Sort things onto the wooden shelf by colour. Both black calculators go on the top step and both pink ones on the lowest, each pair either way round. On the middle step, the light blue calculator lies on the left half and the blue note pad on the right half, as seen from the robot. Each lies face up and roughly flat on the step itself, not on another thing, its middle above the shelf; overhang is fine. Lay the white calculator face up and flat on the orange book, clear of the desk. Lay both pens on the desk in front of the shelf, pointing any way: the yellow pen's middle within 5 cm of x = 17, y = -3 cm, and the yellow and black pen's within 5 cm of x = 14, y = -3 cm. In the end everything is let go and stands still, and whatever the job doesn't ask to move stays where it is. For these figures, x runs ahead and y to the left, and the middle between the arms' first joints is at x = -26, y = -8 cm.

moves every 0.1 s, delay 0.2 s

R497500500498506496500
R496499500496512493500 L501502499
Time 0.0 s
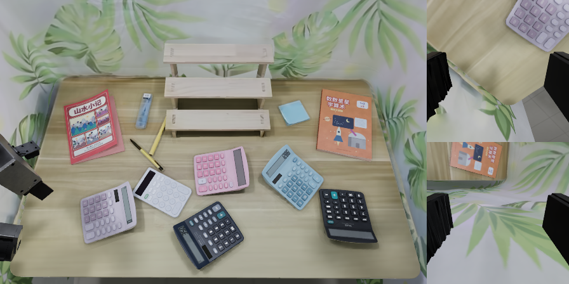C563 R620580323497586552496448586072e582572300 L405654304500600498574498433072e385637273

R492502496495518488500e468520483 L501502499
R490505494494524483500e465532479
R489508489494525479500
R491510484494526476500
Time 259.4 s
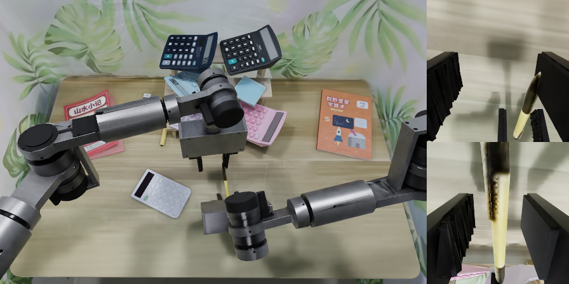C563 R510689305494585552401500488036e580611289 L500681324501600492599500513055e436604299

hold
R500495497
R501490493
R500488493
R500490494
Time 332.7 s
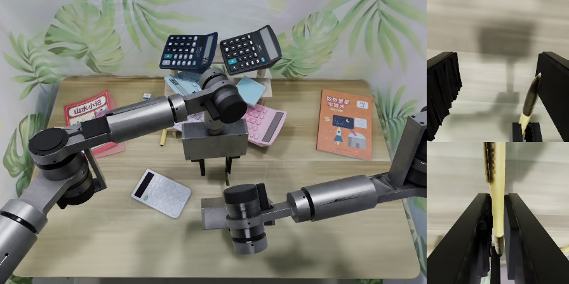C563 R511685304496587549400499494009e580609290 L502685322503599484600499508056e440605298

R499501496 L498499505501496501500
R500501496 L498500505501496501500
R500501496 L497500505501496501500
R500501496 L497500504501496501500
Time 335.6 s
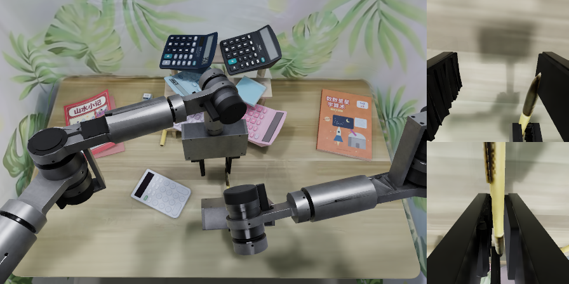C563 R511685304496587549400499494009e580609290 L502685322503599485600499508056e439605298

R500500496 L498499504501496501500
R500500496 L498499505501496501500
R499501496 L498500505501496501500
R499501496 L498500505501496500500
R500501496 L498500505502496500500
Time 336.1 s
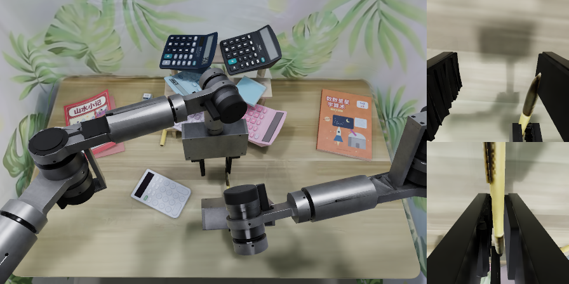C563 R511685304496587549400499494009e580609290 L502685322502599484600499508056e439605298

R500501496 L497500504502496501500
R499501496 L497500505501496501500
R500501496 L498500505501496501500
R500501496 L498499505501496501500
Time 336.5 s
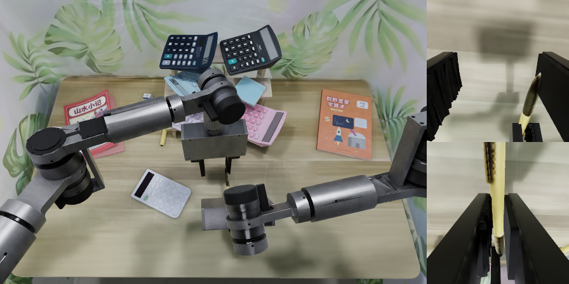C563 R511685304496587549400499494009e580609290 L502685322503599485600498509056e439605298

R499501496 L498500505501496501500
R500501496 L498500504501496501500
R500501496 L498499504501496501500
R499501496 L498500505501496501500
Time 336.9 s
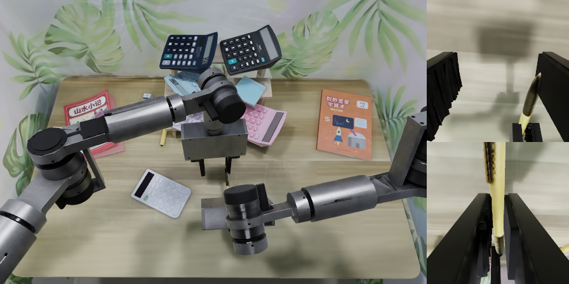C563 R511685304496587549400499494009e580609290 L502685322503599484600498509056e439605298

R499500498 L498500505501496501500
R499500500 L498500504502496501500
R499501502 L498499505502496501500
R499501502499500501492 L498500505501496501500
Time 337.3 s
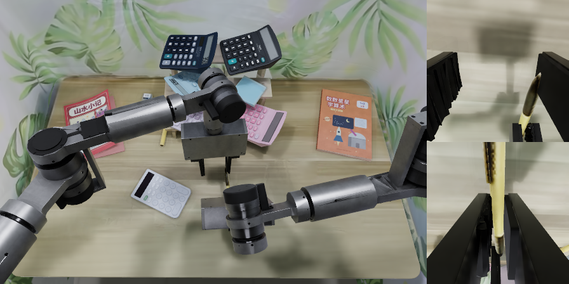C563 R511685304496587549400499494009e580609290 L502685322503599485600498509056e439605298

R499500502 L498500504501496501500
R500500502 L498500503501497501500
L499500503501497501500
R499500500499500500492 L499499503500496501500
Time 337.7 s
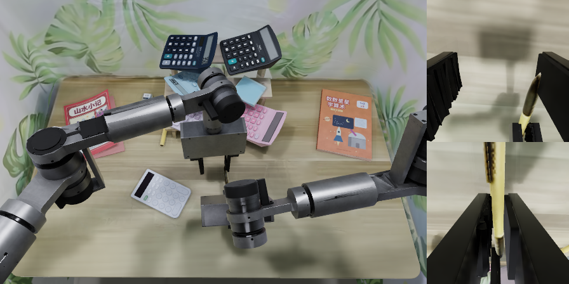C563 R510685306495588548400499493009e580608290 L501685324502599486600499509056e439605298

R499500502 L499500503500496500500
R499500502 L499500503501497500500
R499500501 L499500502
R500500501499500501492 L499500501500497501500
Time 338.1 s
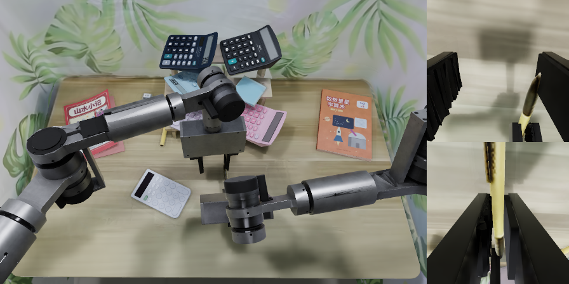C563 R510685307496588547400499492009e580608291 L501685324502599486599499510056e439605298

R500500501 L499500502500497501500
R500500501
R499500501
R499500501
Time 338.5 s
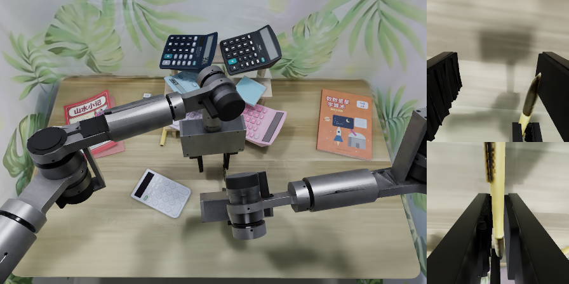C563 R510685307495588547400499492009e581608291 L500685325502599487599500511056e439605298

R500500501
R500500501500500501492
R500500501
R500500502
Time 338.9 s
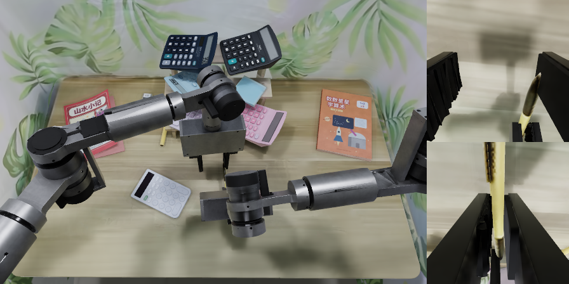C563 R510686308495589546400499491009e581608291 L500685325502599487599500511056e439605298

R499500502
R499500502
hold
hold
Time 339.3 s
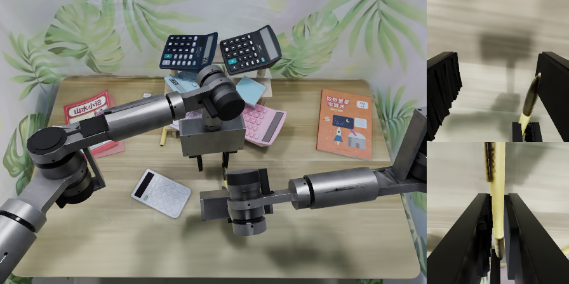C563 R510686308495589546400499490009e581608291 L500685326502599487599500512056e439605298

R500499499
R500498499
hold
R500500500500500500492
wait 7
R500500500500500500514
R500500500500500500512
hold
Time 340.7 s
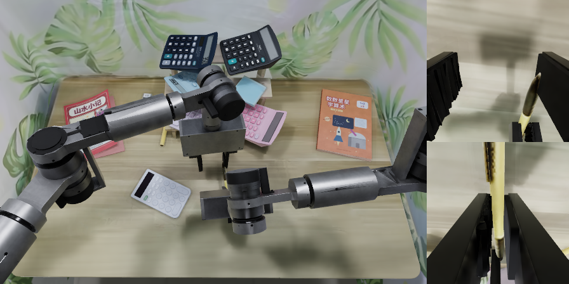C563 R510686308495589546400499492014e581607291 L500685326502599487599500515056e439605298

hold
hold
hold
R500501501
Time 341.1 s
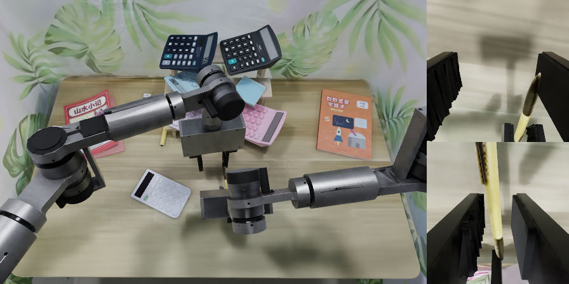C563 R510686308495589546400498492021e581607291 L500685326502599488599500515056e439605298

R500501502499500500500
R500501502498500500500
R500501503
R500501503499500500500
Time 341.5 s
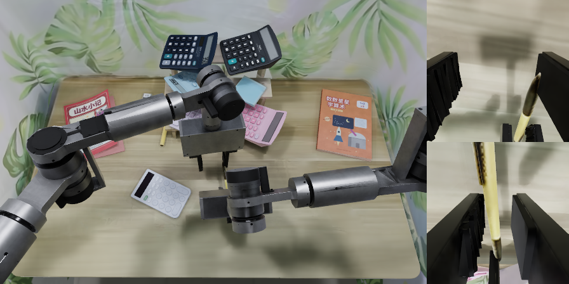C563 R509686308494589545400498491021e581607291 L500685326502599488599500515056e439605298

R500501502498500499500
R500501503
R499501502499500500500
R500501502
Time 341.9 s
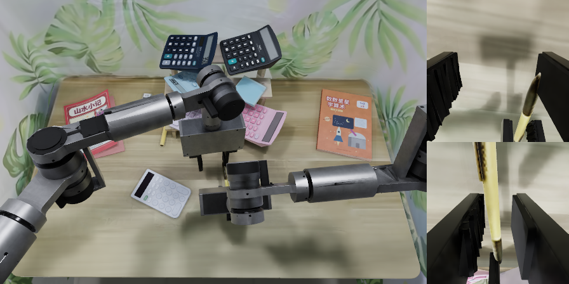C563 R509686309495590543400499491021e582607291 L500685326502599488599500515056e439605298

R500501502498500500500
R500502502
R500502503
R500501502499500500500
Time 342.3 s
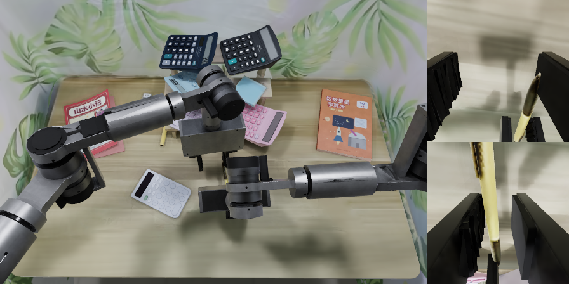C563 R509686310495591541400499491021e582607292 L500685326502599488599500515056e439605298

hold
hold
hold
hold
